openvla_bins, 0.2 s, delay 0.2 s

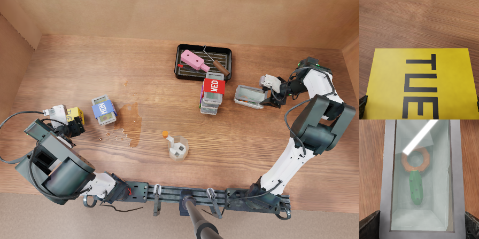R 367 -102 888, -46 13 88, 29 -91 29, 70. L -454 5 850, -21 -45 87, 96 -24 11, 81. Camera 858, 1 -37 -93

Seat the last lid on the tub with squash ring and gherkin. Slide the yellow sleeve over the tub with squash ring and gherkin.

128 128 128 128 128 128 182 128 128 128 128 128 128 107
